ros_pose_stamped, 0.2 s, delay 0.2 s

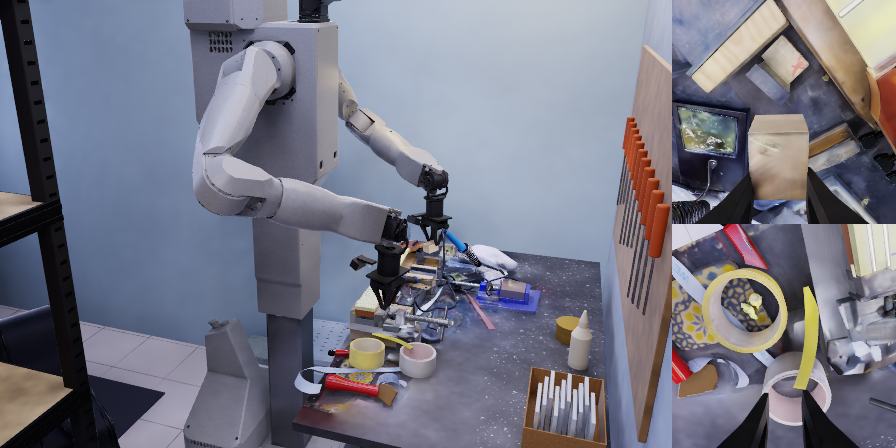R 402 -303 161, -5 1 -100, 31 95 -1, 20. L 413 272 119, 4 -7 -100, -79 61 -7, 31. Base. Camera 771 -1726 912, -31 89 -34, 94 33 0
right_pose: {position: {x: 0.4019, y: -0.3029, z: 0.1615}, orientation: {x: -0.155, y: -0.988, z: -0.001, w: 0.027}}
right_gripper: {position: 0.0202}
left_pose: {position: {x: 0.4127, y: 0.2723, z: 0.1195}, orientation: {x: -0.439, y: 0.898, z: -0.037, w: 0.002}}
left_gripper: {position: 0.0307}
base: {forward: 0.0000, left: 0.0000, turn_left: 0.000}

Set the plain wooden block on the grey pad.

right_gripper: {position: 0.0200}
left_pose: {position: {x: 0.3974, y: 0.2527, z: 0.1311}, orientation: {x: -0.307, y: 0.951, z: -0.038, w: 0.000}}
left_gripper: {position: 0.0000}
